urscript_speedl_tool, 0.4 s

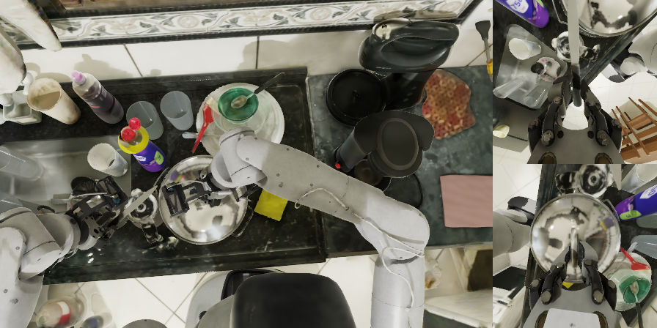R -115 881 128, -46 87 -19, -37 1 93, 13. L -315 838 52, 20 96 18, 67 0 -74, 14. Camera 1073, 0 97 23, 100 0 0

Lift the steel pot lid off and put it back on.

speedl(in_tool([-0.152, -0.089, -0.132, -0.20, 0.00, 0.35]), a=5) # right
rq_move(255) # right
speedl(in_tool([0.088, 0.049, 0.036, 0.01, -0.05, -0.02]), a=5) # left
rq_move(255) # left
